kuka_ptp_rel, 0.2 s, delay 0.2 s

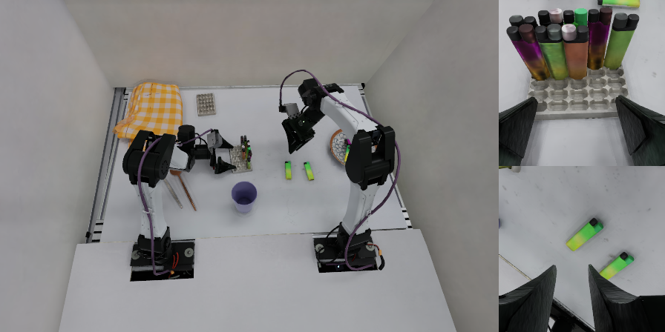R joints 15 115 99 -70 -25 -19, 341 -153 112, -6 43 -90, 56 -73 -39, 33. L joints -12 122 48 45 70 28, 362 74 27, 10 -98 -17, -99 -10 0, 90. Camera -153 38 917, 47 -3 -88, -4 -100 2

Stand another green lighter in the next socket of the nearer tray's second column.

R: PTP_REL {A1 -0.30, A2 2.44, A3 1.99, A4 -2.75, A5 4.80, A6 4.43}
R: GRIP(36.3)
L: PTP_REL {A1 -0.01, A2 0.03, A3 -0.04, A4 -0.11, A5 0.03, A6 -0.21}
L: GRIP(89.6)
